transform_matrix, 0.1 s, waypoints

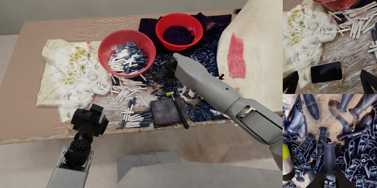R 586 -151 59, 2 1 -100, 98 18 2, 15. L 358 252 238, 77 0 -63, -33 -85 -41, 90. Base. Head -6 66. Camera 165 55 841, 41 -4 -91, -10 -100 0
right matrix: -0.183 0.983 0.023 0.586 0.983 0.183 0.009 -0.151 0.005 0.025 -1.000 0.059; gripper: 0.015
left matrix: 0.540 -0.329 0.775 0.358 -0.525 -0.851 0.004 0.252 0.658 -0.409 -0.632 0.238; gripper: 0.090
base: 0.000 0.000 0.000
head: -0.101 1.151

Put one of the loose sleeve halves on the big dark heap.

right matrix: -0.154 0.988 0.009 0.606 0.988 0.154 -0.002 -0.192 -0.003 0.008 -1.000 0.061; gripper: 0.011
left matrix: 0.539 -0.329 0.775 0.358 -0.525 -0.851 0.004 0.252 0.659 -0.409 -0.631 0.238; gripper: 0.089
base: 0.000 0.000 -0.001
head: -0.101 1.154
